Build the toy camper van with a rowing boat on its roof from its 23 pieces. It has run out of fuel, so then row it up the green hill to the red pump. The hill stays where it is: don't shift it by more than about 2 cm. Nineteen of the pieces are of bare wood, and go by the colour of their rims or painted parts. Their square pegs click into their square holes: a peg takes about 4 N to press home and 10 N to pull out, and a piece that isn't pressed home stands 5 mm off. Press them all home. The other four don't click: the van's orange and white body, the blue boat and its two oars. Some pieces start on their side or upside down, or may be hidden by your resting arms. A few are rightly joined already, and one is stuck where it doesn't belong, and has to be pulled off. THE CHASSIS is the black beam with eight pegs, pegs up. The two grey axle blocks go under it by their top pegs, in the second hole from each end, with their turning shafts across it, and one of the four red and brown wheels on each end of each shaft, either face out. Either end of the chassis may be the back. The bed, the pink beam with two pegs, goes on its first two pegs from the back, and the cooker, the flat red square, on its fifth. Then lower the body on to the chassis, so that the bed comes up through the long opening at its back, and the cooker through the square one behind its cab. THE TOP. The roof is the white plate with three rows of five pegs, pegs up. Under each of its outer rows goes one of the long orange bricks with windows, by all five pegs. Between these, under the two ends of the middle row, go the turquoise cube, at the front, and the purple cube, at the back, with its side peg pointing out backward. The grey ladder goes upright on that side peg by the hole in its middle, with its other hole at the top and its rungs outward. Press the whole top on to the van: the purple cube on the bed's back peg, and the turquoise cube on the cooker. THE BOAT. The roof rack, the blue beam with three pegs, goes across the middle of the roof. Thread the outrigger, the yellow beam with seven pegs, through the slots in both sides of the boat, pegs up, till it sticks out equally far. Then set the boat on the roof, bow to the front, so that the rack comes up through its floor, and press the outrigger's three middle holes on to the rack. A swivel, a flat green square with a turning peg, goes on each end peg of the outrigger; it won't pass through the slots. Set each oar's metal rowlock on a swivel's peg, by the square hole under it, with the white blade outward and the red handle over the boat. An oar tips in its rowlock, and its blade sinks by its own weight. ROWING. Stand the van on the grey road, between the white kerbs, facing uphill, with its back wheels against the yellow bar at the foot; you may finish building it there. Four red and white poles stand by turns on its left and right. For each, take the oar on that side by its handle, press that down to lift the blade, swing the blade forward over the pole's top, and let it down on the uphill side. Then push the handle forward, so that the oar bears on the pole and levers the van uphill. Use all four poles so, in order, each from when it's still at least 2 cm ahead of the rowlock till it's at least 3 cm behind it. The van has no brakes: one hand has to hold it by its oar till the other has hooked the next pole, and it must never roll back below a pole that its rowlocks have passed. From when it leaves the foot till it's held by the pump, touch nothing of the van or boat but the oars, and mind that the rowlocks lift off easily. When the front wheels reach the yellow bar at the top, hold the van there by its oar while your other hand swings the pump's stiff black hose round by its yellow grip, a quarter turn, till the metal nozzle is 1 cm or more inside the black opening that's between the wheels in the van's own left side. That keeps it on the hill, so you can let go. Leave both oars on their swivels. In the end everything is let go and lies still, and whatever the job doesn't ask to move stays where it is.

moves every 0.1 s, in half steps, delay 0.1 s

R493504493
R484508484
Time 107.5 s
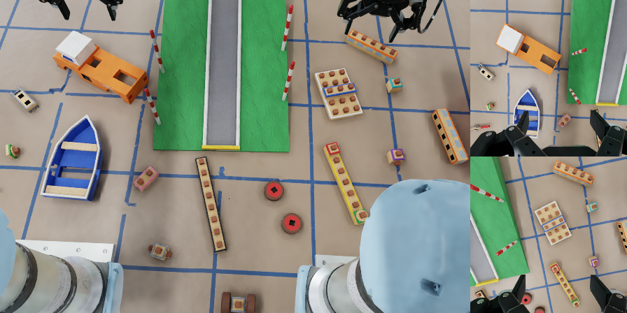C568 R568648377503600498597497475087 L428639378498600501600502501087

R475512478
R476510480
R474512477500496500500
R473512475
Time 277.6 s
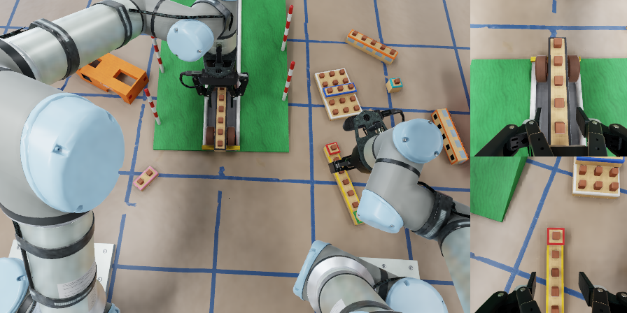C568 R570711330493597524596500528061 L490707371500596473400501501053

L502452513
L501456512
L501454512
L499454513
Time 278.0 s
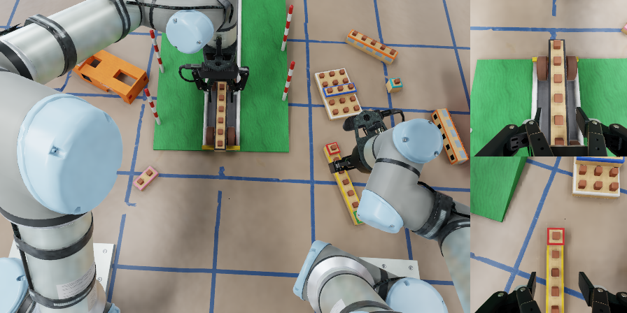C568 R570711330493597524596500528061 L491703373500596473400501501053

L500464510
L500472507
L501482504
L499488503
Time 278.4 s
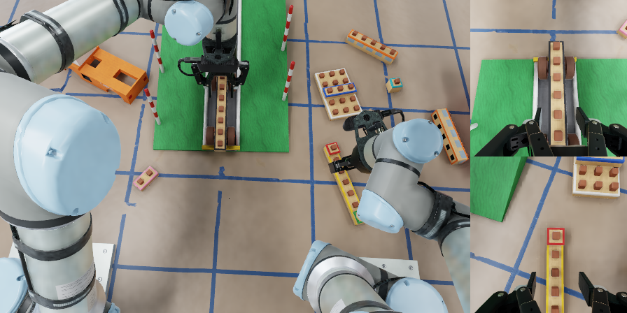C568 R570711330493597524596500528061 L491699374500596473400501501053

L499490503
L499492503
L499494503
L501496502
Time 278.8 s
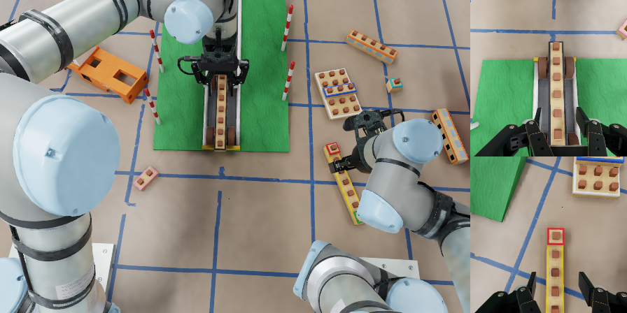C568 R570711330493597524596500528061 L490698374500596473400501501053

L501496502
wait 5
L495488496
L490478492501502502500
L487474492
L480476485503506501500
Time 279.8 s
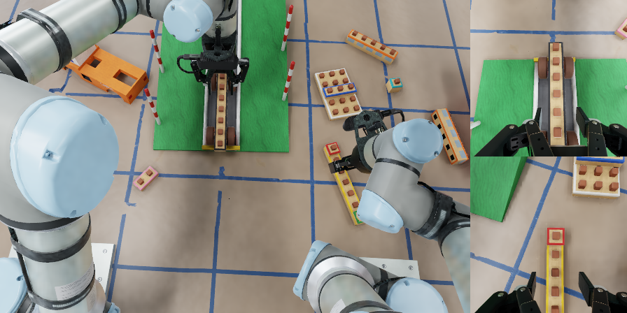C568 R570711330493597524596500528061 L490697374500596474400501502053

L475480478503510501500
L469484473504512499500
L467488470504512499500
L464488469504512499500
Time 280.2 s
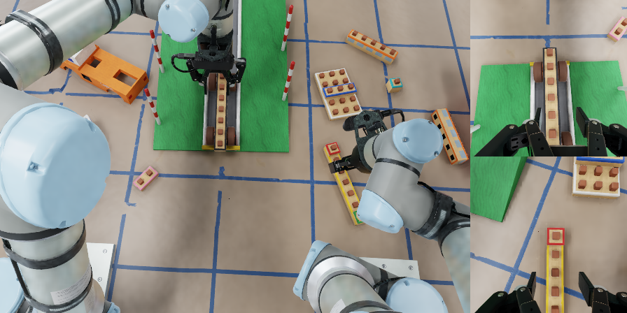C568 R570711330493597524596500528061 L488694372499597475400500505053

L468492471504512499500
L468494471504512499506
L467498470504512499506
L466500468504512499506
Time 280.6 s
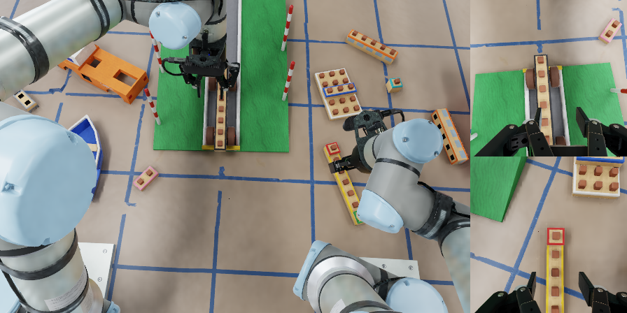C568 R570711330493597524596500528061 L484692368498597477401501510053

L464502466504512499506
L464502466504512499500
L463502465504514499500
L463504465504514499500
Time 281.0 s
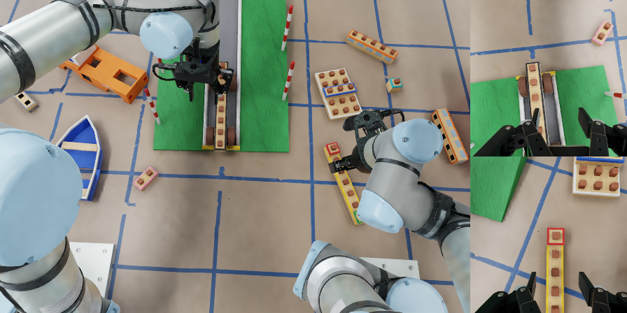C568 R570711330493597524596500528061 L479692364497598479401501516059

L469504470504512499500
L469504470504512499500
L469506470504512499500
L468506468504512499500
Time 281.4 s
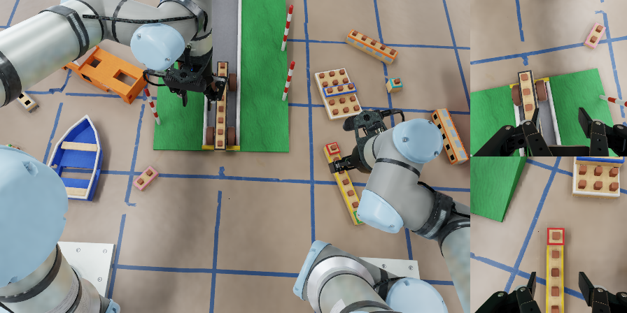C568 R570711330493597524596500528061 L476692360497598481402501520059

L466508468504512499500
L464508466506514498500
L464508466506514498500
L463508465506514498500
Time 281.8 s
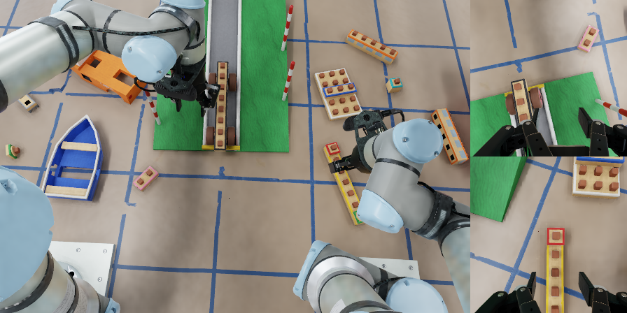C568 R570711330493597524596500528061 L472693356496598483403500526059

L469508470504512499500
L469510470504512499500
L469510470504512499500
L468512468504512499500
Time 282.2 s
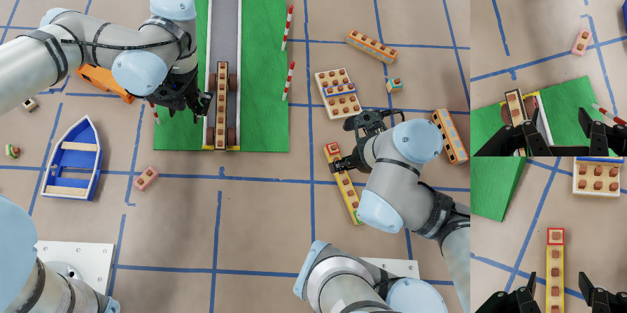C568 R570711330493597524596500528061 L468693353496599486405500531059

L467512467504514499500
L466512465506514498500
L465512464506514498500
L465512464505514497500
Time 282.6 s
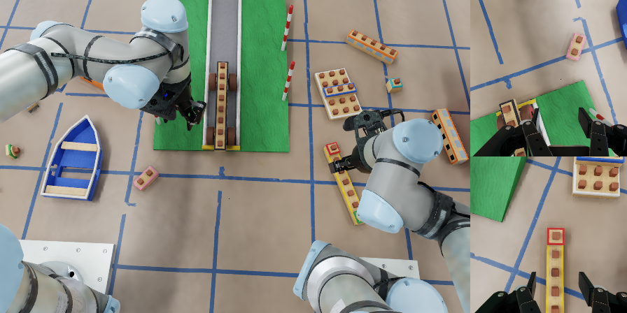C568 R570711330493597524596500528061 L464694349495599488407500536059

L471512469503512498500
L471512469503512498500
L471514469503512498500
L468514468504512499500
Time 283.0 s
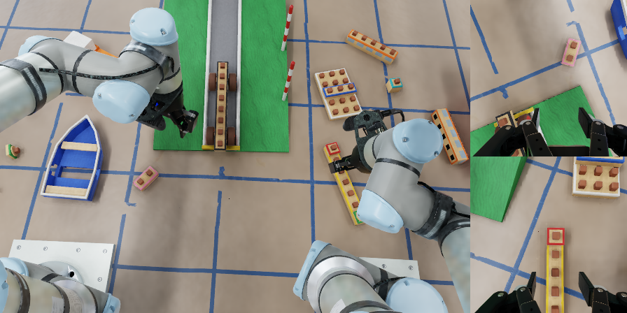C568 R570711330493597524596500528061 L461696345496599490409500541059

L467516467504512499500
L467516467506514498500
L466516465505514497500
L466516465505514497500
